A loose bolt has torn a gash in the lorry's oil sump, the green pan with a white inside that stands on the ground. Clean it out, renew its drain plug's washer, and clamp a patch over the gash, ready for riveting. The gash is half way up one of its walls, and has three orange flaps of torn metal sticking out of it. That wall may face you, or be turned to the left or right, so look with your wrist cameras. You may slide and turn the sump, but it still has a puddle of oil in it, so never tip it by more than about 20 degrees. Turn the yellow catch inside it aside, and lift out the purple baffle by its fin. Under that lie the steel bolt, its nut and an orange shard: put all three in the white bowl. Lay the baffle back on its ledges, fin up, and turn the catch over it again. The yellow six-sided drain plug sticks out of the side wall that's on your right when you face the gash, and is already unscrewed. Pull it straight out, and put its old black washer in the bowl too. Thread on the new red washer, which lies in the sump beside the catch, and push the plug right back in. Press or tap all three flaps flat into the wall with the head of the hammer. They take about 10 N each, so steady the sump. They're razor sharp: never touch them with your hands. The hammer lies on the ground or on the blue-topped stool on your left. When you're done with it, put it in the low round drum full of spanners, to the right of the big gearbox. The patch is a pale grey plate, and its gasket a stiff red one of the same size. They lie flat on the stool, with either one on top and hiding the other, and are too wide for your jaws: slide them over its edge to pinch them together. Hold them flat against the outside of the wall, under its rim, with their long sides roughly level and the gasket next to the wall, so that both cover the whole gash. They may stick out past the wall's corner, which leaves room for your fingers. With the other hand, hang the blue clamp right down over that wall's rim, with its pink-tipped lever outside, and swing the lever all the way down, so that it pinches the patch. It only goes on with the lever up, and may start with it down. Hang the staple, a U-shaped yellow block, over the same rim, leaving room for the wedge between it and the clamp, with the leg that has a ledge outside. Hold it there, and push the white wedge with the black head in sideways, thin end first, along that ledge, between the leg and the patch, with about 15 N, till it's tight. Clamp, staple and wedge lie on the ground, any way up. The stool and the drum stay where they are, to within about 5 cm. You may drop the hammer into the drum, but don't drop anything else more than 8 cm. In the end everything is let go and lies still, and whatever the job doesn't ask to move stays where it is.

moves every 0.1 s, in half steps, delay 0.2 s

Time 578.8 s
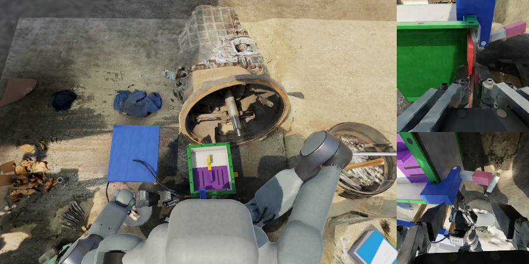C568 R499844301447581526490525404065e593724323 L485864315595528509509499400008e396782244

R497504488505500503500
R501506489
hold
hold
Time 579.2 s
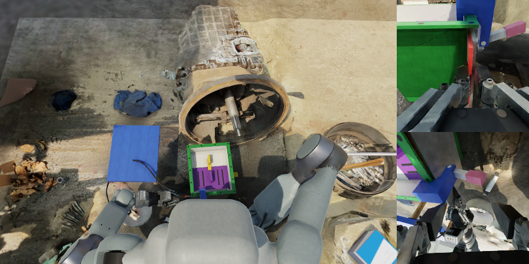C568 R498845298446580528491528404065e592728323 L485864315595528509509499400008e396782244

hold
hold
R500500500500500500460
R500500500500500500460
R500500500500500500460
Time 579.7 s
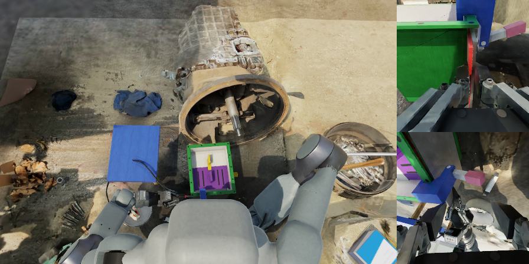C568 R498846298446579528491528404054e592729323 L485864315595528509509499400008e396782244

R500500500500500500465
R500500500500500500477
R500500500500500500492
hold
